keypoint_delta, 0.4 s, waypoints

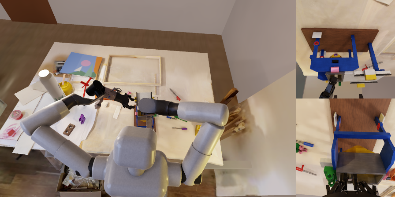R 25 989 573, 1 92 39, -100 3 -5, 11. L -73 923 605, 73 68 9, -11 -1 99, 48. Camera 1152, 2 82 57, 100 -3 0

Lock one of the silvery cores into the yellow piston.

R500503500489501500511500501 L500500500500499496499499505
